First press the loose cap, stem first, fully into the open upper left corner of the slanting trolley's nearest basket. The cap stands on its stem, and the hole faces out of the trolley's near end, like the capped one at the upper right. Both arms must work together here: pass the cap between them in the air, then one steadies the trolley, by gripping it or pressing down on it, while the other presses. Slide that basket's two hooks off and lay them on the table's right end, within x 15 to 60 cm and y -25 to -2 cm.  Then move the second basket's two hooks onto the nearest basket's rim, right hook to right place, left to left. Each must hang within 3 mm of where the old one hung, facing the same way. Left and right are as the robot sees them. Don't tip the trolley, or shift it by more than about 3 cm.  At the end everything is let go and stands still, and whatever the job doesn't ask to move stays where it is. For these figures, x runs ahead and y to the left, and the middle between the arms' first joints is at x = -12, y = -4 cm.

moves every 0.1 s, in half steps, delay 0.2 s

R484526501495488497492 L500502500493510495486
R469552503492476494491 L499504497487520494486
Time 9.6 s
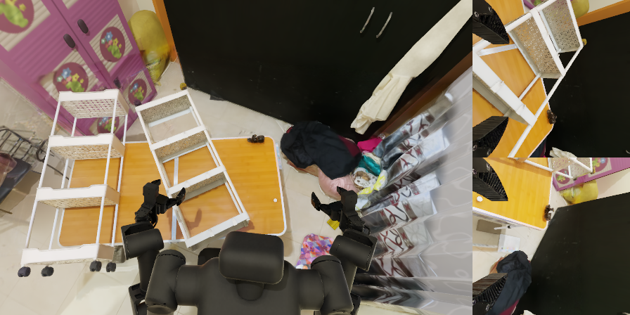C567 R598774330482558579597500522105e588764209 L434775336528556578595497468105e429764216

R472552498491478496493 L490500500491514496488
R472554498491478496488 L493500500489516495480
R466560501490474493491 L498504499486522493485
R472552498491478496493e543480498 L492502502491514496489
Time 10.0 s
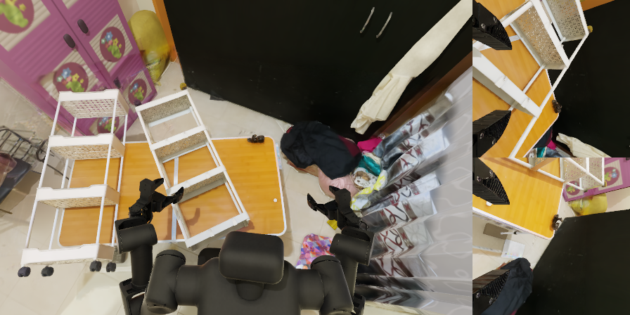C567 R592783331472562573593497538095e593761208 L435776335542561568589489456089e421762220

R472552498491478496488e544480503 L493502500489514495481
R471562500491474492491 L498502499486522493484
R472552498492478494493 L493502503489516495489
R472550498491478496490 L496504499489516495482
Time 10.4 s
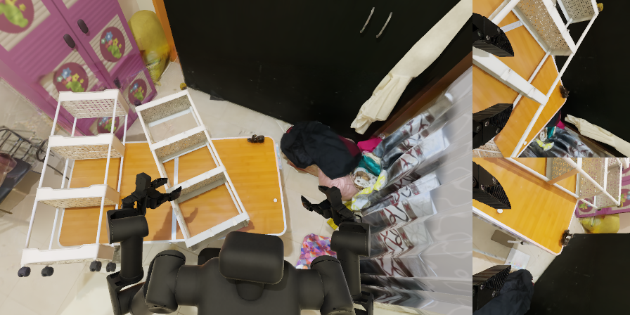C567 R586795331463568563584496554082e601758209 L434776334553564555581480445067e411758226

R468556505490474493492 L499504497486522493485
R474548502492478494494 L497504501489516495489
R472548502493478495495 L497504501489516495482
R467558502492474494500 L501504496486522493484e455458530
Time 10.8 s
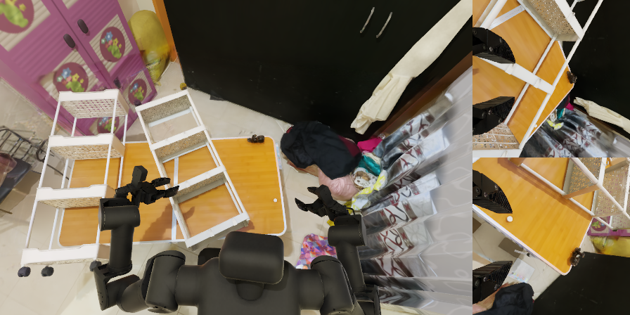C567 R580805331456573552575497567073e608756215 L434777334562566543573472438051e402751232

R473548501492478494500 L496502499489516495489e463462526
R474548502491480492500 L496504499489516495487
R469556503490476490500 L499506497486522493490
R472546502492480494500 L496504499489516495493
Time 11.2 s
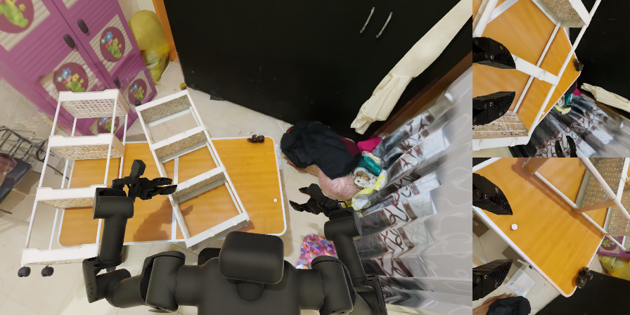C567 R574815331452578541563498578070e612755222 L434777333570566528562463431034e395744238

R477546506491488489487 L496504499487516494500
R474558506486490481487 L499504497484522491500
R474544506490492486490 L497504501489516495500
R475540507489496485483 L497504501491514496500
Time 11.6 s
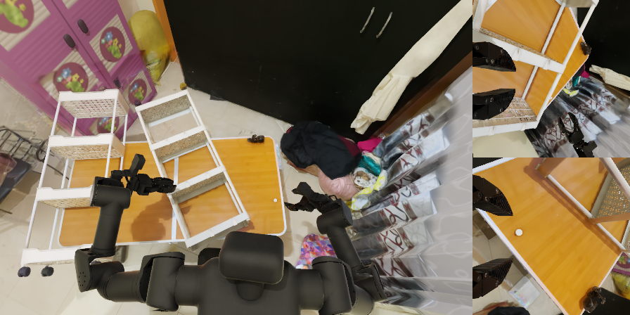C567 R569827331456585529554500584061e612756232 L434777333577563510549453427028e391738245

R478548507486500481485 L499504497489518495500
R468542507490498483489 L496502499489516495500
R482524505494498491500 L497502501494508498500e488472521
R486518503496498492495 L499502502497504498500e488472511
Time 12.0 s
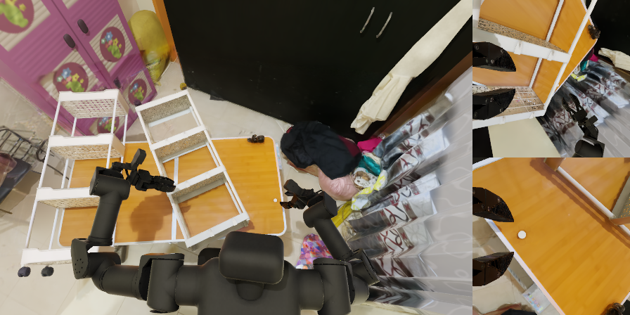C567 R565836332467592521553500585045e609758242 L433778332580561497538446425028e389733252

R492522504493500488500 L497502498496504499500
R483522503493500493500 L498504499496504499500
R488516504495500494500
R493514503497500493500 L497500501498502499500
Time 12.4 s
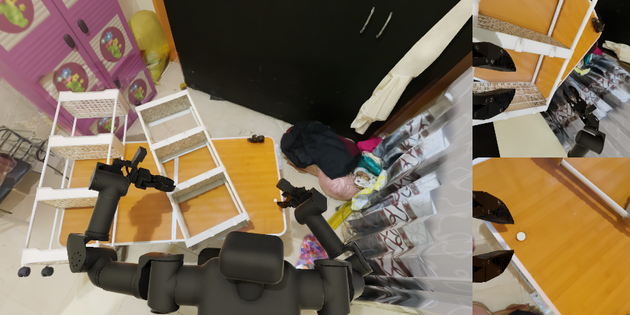C567 R563840333472595517553500585041e606759247 L433778332580560493536444425028e388730255

R492512502496498495500 L498500499e493480507
R494512501496500495500 L500502500498502499500e491478506
R495510504 L497502498
R493510503498500496500 L501500498498504499500
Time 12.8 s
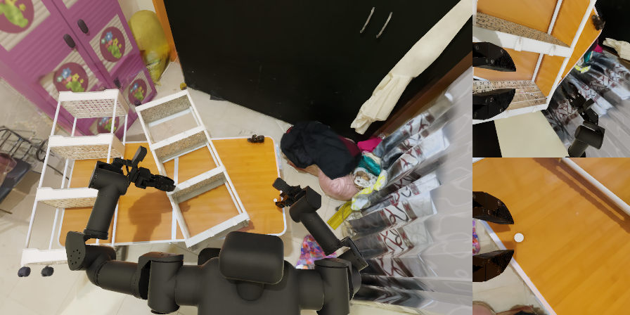C567 R562843333476596514553500585041e603760251 L433778332580559492535443425028e387728256

R496508502
R493502503
R499502502 Le493480507
Le494482505
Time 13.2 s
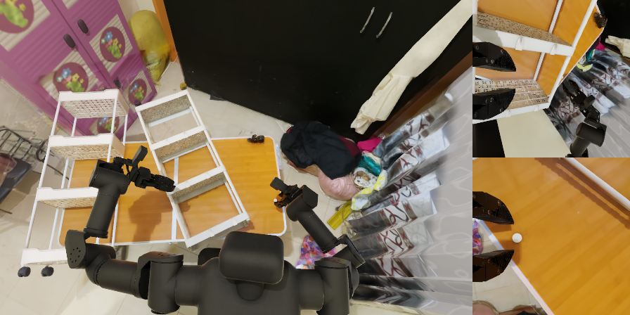C567 R561844333478597513553500585041e602760252 L433778332580559490533442425028e387727257

hold
hold
hold
L506500502e501496506
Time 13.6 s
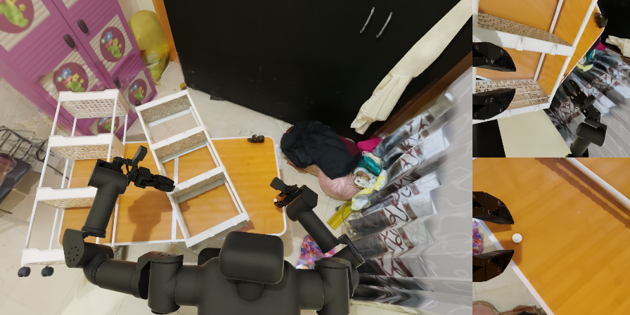C567 R561844333478597513553501585041e602761253 L433778332580559490533442425028e386726257

L515496506499500497500e500492510
L530492509497500493500e499486516
L538492512495498494500e498480521
L544492511495496494500e497474522
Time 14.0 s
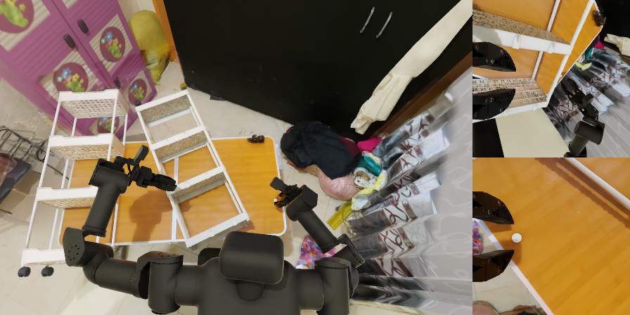C567 R561844334478597513553500585041e601761253 L437777333582556489531441426028e386724259

L545490509492494494500e495468521
L543492505489492495500e495466521
L535492505486488495500e496464517
L526496501485486497500e494464513
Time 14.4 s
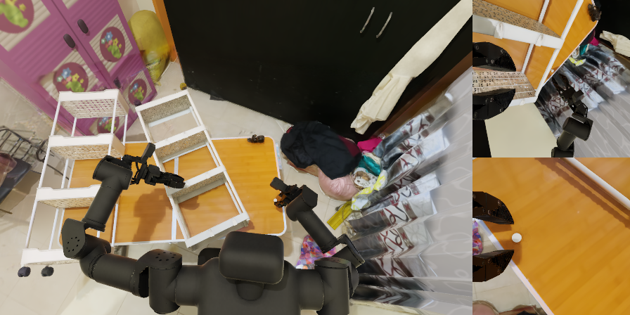C567 R561844334478597513553500585041e601761253 L447775335585551490531435431028e386719263

L517498500484484499500e493466507
L508500498484482499500e493468503
L501500498486482500500e494472498
L497502498487484501500e493476495
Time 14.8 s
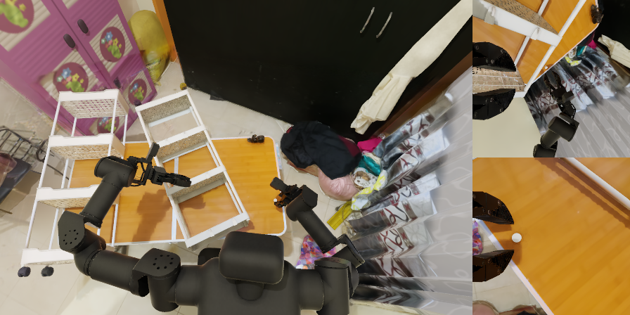C567 R561844334478597513553500585041e601761253 L452774335588548495537426443028e385712265

L497500498490488500500e495482497
L497502498493492500500e497490498
Le498496499
hold
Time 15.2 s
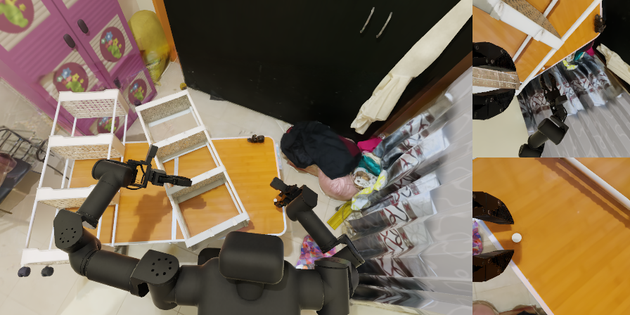C567 R561844334478597513553500585041e601761253 L452774335588547499541423452028e384709265

hold
hold
hold
hold
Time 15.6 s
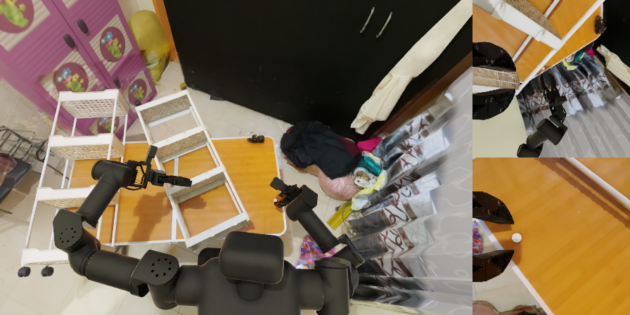C567 R561844334478597513553500585041e601761253 L452775335588547499541422452028e384709265

hold
R500518500498500499487
R502532501498500499487
R501534498500500500491
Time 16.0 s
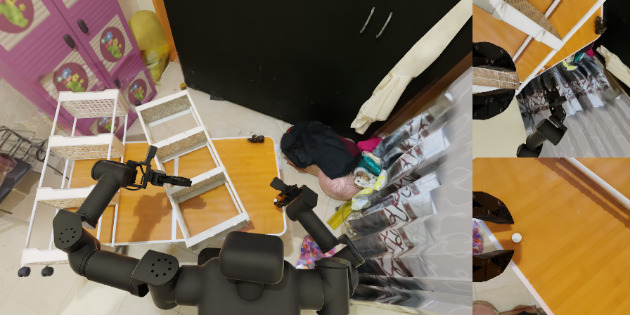C567 R561845334478597513553500585037e601761253 L452775335588547499541422453028e384708265

R502528497
R502524494
R502520497
R501516498
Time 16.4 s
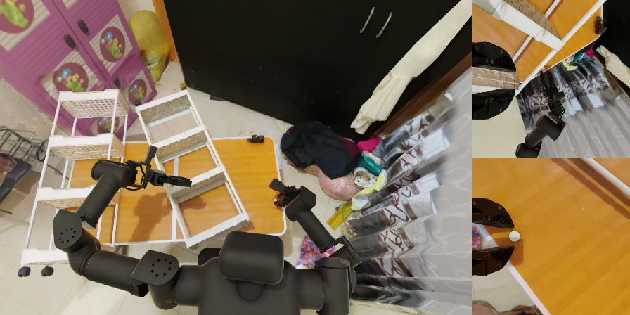C567 R561851334479597514553500585029e599762253 L452775335588547499541422453028e384708265

R501514498
R501512498
R501512498
R501512498
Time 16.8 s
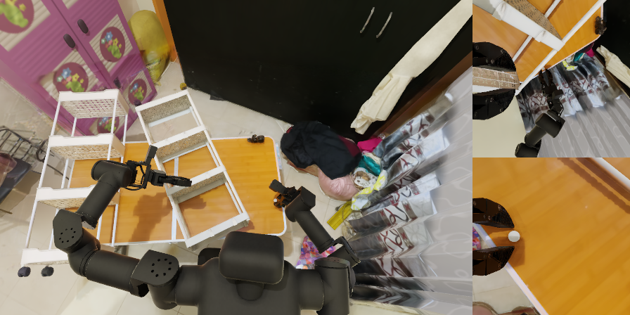C567 R561854334479597513553500585029e598762253 L452775335588547499541422453028e384708265

R499508497
hold
hold
hold
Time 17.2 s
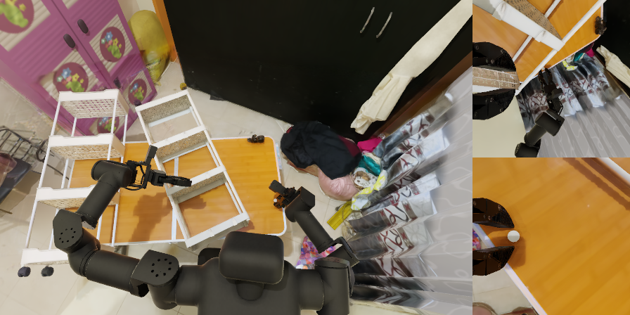C567 R561856334479597513553500585029e597763253 L452775335588547499541422453028e384708265

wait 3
R500500500500500500495
R500500500500500500495
R500500500500500500490
R500500500500500500490
R500500500500500500490
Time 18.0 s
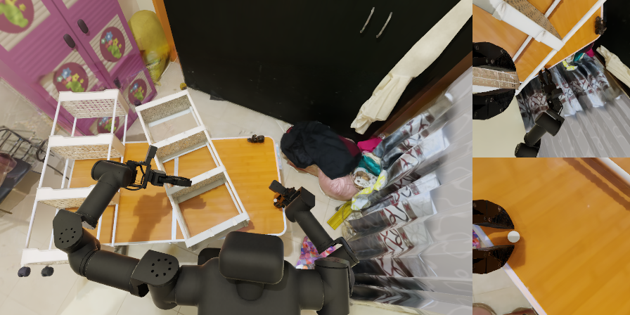C567 R561856334478597513553500585023e597763253 L452775335588547499541422453028e384708265

R500500500500500500490
R500500500500500500491
R500500500500500500495
R500500500500500500495
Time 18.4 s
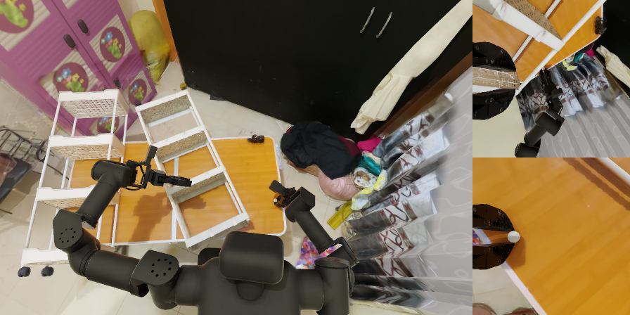C567 R561856334478597513553500585017e598763253 L452775335588547499541422453028e384709265

R493474503504496501495 L526506501491488499500
R487450505511494502505 L553512500482478498500
R477442509520490506500 L563516492479476495500
R471446507526486508500 L565516494479476495500
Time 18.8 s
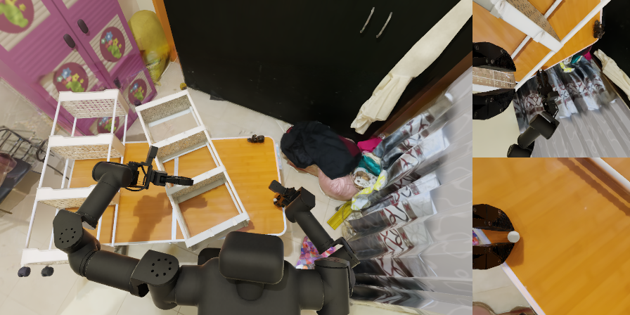C567 R559851335477596516551497586017e599762250 L457776336588547505545419462028e384709264

R468450505529484508500 L562518494479476495500
R465450505530484509500 L563518492479474495500
R465450505530484509500 L566520489479474495500
R467450506529486508500 L564520488477476494500
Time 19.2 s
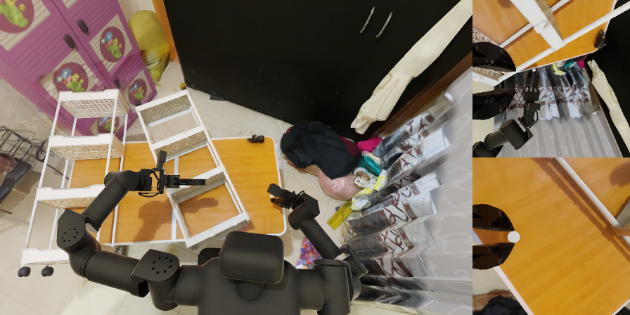C567 R552840337468589534542481589017e604761242 L470778336588546516548414484028e384711263

R465450505529486508500 L563520490477476494500
R464450507530484509500 L566518492479476495500
R467452506529484508500 L568518489479476495500
R467452506529484508500 L570518487477474494500
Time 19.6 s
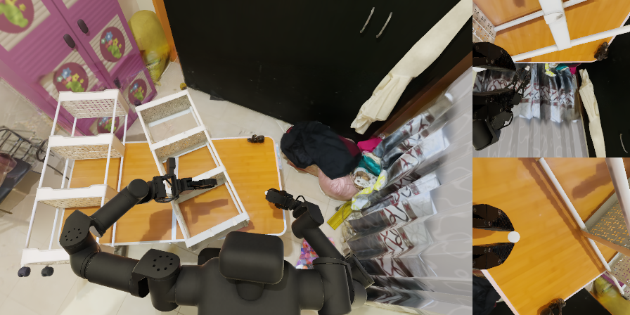C567 R544829340458577549534464587017e607760234 L482782337585546526546412507028e384714262

R466450508530484509500 L570518487477474494500
R467452506529484508500 L570516487479476495500
R469454506530484506500 L570514487479476495500
R468454507530484506500 L568514489477476494500
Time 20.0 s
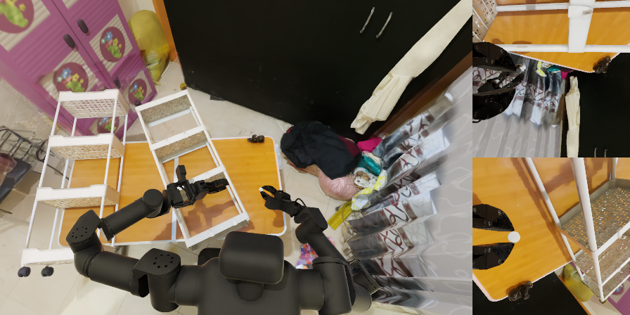C567 R536817342447561559527447580017e610758231 L495786337579549536540413530028e386719263

R469460506527486506500 L564514488480478494500
R474466506523488506500 L556510490485482494500
R481474504517490504500 L546508490486486495500
R491486503509494501500 L527504492492492497500
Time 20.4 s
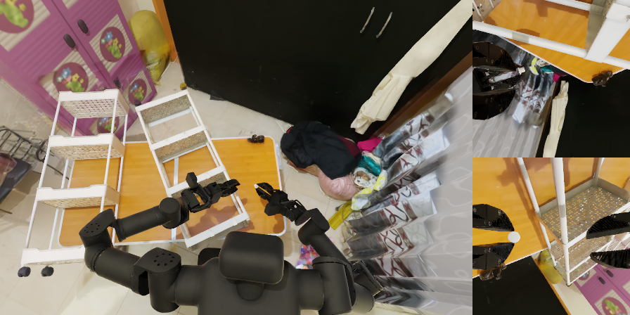C567 R529808343438545564523433570017e611757230 L507789336574552543530418548028e390727266

R492488502509496501500 L523504494494494498500
R489484505511494502500 L522506496494492498500
R489486502509494501500 L526502494492492497500
R494488505507496500500 L519504494494494498500
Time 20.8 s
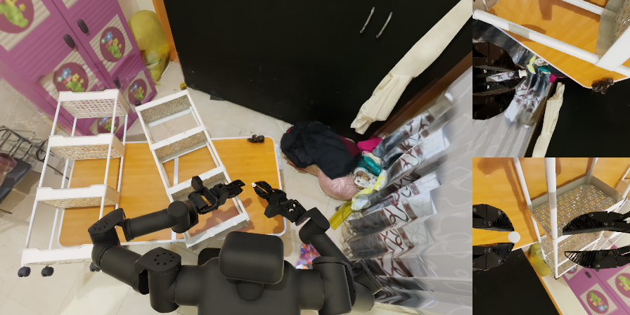C567 R526804344434539564522428566017e612757231 L511790336572553545526420554028e393731268

R493492503506496502500 L518502495497496498500
R495492504506498502500 L515502496497496498500
R494492501506498499500 L516502494494496498500
R492490502506496499500 L515502496494496498500
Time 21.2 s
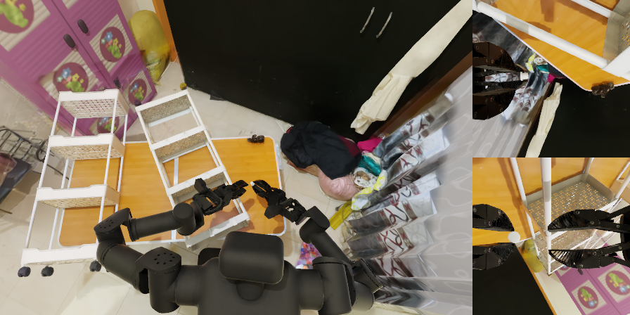C567 R525802345433535565522425563017e611757232 L514790336570554546523421558028e396734269

R492490502506496502500 L514500497
R496496502 L508498498
L504500498e505510493
Le503510492
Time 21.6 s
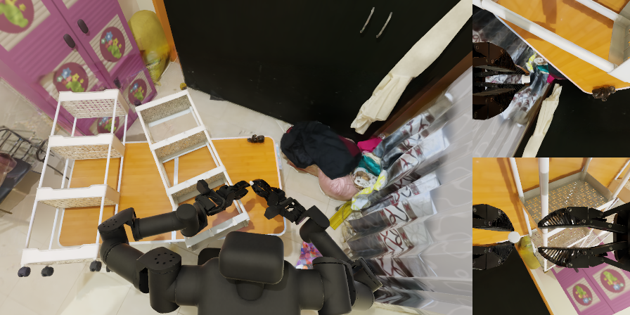C567 R524801345431533565521423561017e611757233 L516791335570555546521423560028e398736270

hold
hold
hold
hold
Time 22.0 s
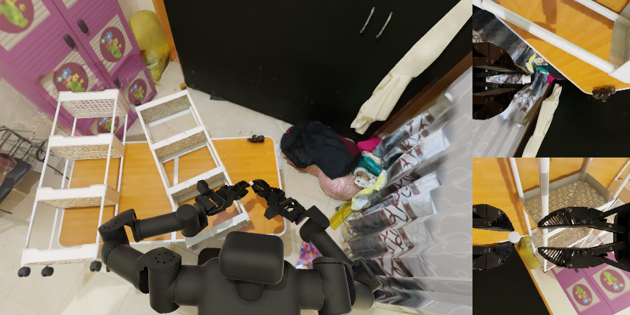C567 R523801345431533565521423561017e611757233 L516791335570555546521423560028e399738269

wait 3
L512510508
L521518515
L521520512
L516516511
L513512509
L510510507
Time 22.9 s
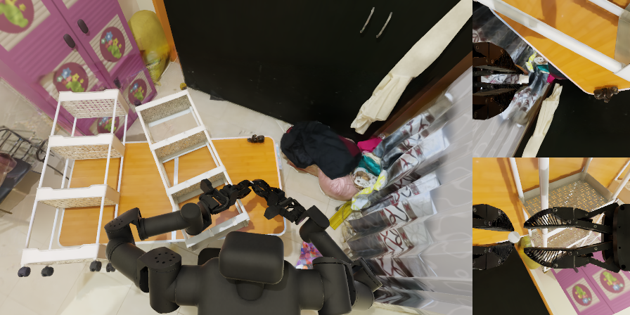C567 R523801345431533565521423561017e611757233 L520795338570555546521423560028e402741271

L508508506
L508508506
L508506506
L508508506
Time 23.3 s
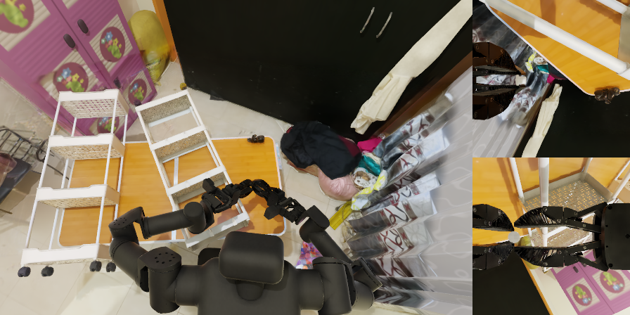C567 R523801345431533565521423561017e611757233 L522796339570555546521423560028e404742272

L507506505
L503502502500498500491
L501500503500498500491
L500500500500500500483
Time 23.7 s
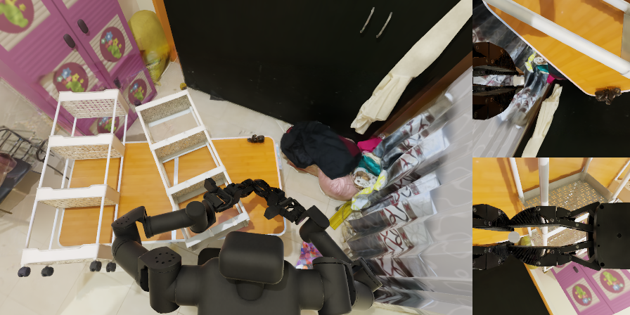C567 R523801345431533565521423561017e611757233 L523798340569555546521423560026e405743273

L501500498500500500485
L501500498500500500488
L500500500500500500492
L500500500500500500492
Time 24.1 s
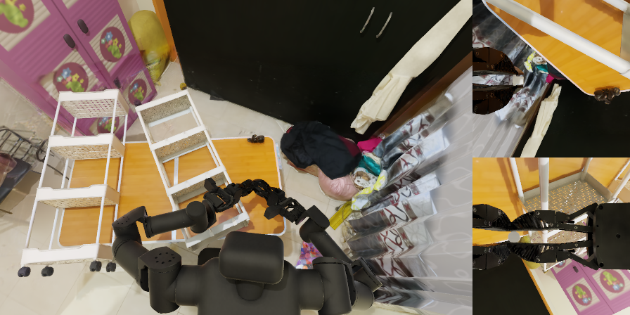C567 R523801345431533565521423561017e611757233 L523797340569555547521423561017e406743273

L500500500500500500492
hold
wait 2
R501500498500500500514
R501500498500500500514
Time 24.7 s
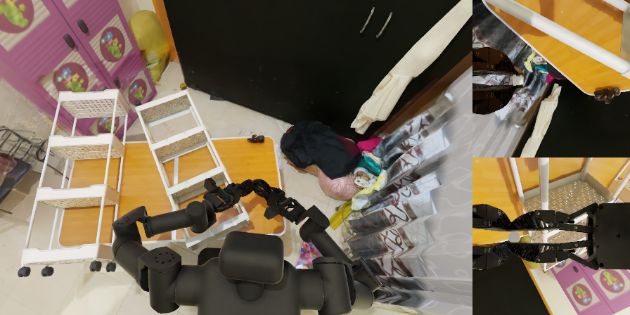C567 R523801345431533565521423561017e611757233 L523798340569555547520423560017e406743273

R502500501500500500511
hold
R527500492500500500515 L484476489
R554502481501498498514 L467454477
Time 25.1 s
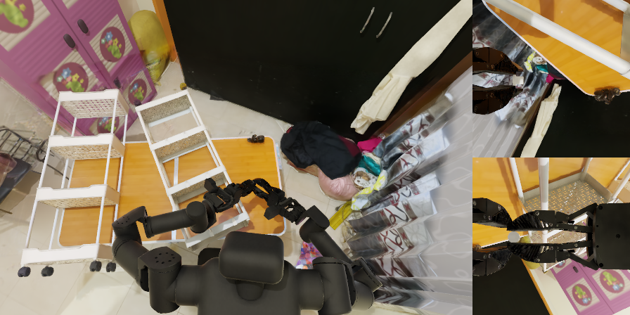C567 R523801345431533565521423561030e613756232 L523798340569555547521423561017e404742273

R555504484502500497510 L469458481
R533506484506496495508 L467472470503502502490
R519504476511490495506 L457478456504502505490
R517506482509490494500 L463484462
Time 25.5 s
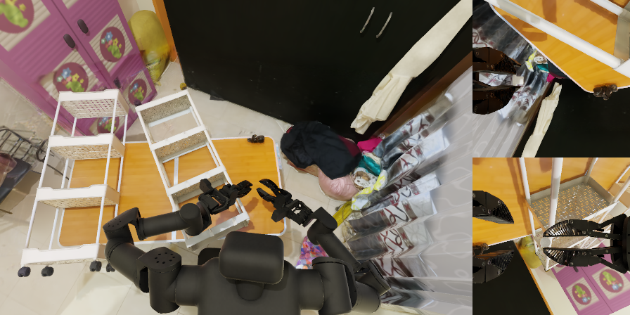C567 R531800341430532564518421559044e617752231 L517789335569555547521422559017e399738269

R503508488510490492500 L466496455504502505490
R490506490516486491500 L459504447507504507490
R484508489517484492500 L454512439504504508490
R484508491517484492500 L456510441506504509490
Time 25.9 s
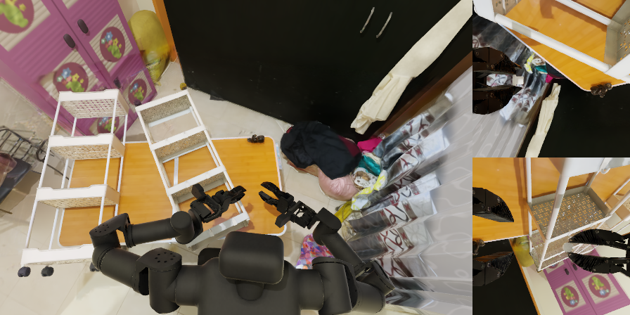C567 R531801338426530560509415552048e619751232 L509787326568556548526421556017e391731263

R482506490517484492500 L454510439506504509490
R481504492517486492500 L454510439505504506490
R481506492517486492500 L454512439504504508490
R481506489517484492500 L454512437504504508490
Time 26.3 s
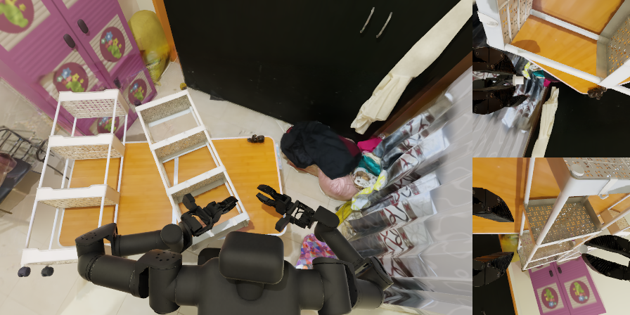C567 R528803335421527555498409541048e618751236 L499788315566556550531419550017e385722254

R482506490517484492500 L455510438504502508490
R481504492517484492500 L454512437506502509490
R480504491517484492500 L454512437506504509490
R480504491517484492500 L451514437503504509490
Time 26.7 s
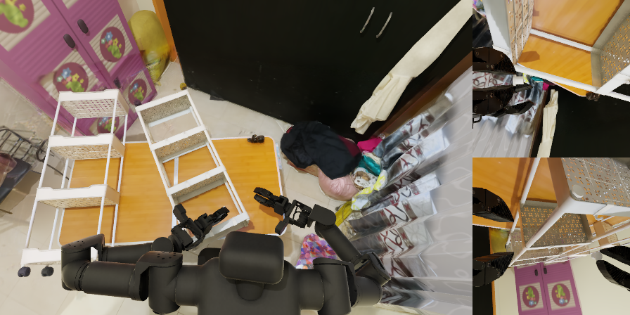C567 R524804333416525548488405528048e618752239 L490789304564557552537418544017e380712247

R481504489517484492500 L454512439504504508490
R481504489517484492500 L454512437504502508490
R480504491517484492500 L451514437503502509490
R480504491516484494500 L453514438503504509490
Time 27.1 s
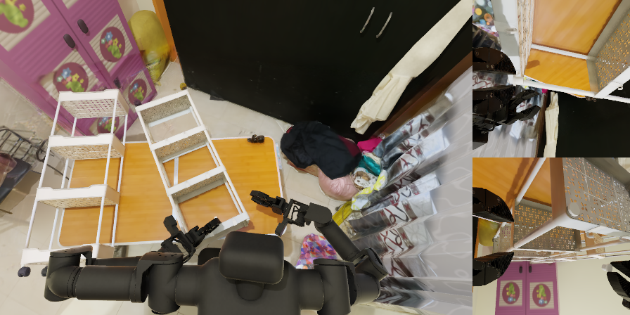C567 R520806330412525541479403513048e617752243 L481791292562557554543418538017e378702241

R480504491516484494500 L451512440504504508490
R481504489517486492500 L450514439504502508490
R476504493516486491500 L449516436505502511490
R467504495515486493500 L449516436505502511490
